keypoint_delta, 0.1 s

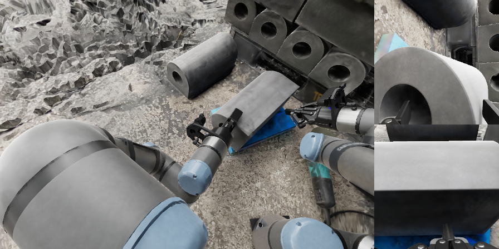R 398 613 374, -48 69 54, 74 -1 67, 1. L 184 606 334, 49 41 77, 29 -91 30, 87. Camera 755, 4 89 46, 100 -4 0

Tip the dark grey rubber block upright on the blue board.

R492498496497500495503500502 L503494504504503501496508495
